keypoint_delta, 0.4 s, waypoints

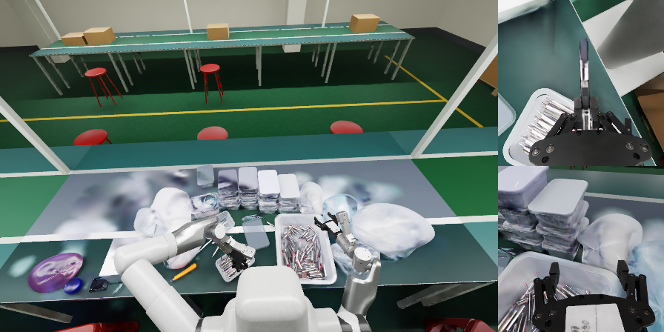R 336 936 537, -30 27 91, 95 1 31, 70. L -53 1047 349, 49 83 -29, -41 -7 -91, 10. Camera 1161, -2 72 69, 100 3 0

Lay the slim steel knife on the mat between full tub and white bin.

L440483482526500548506499533
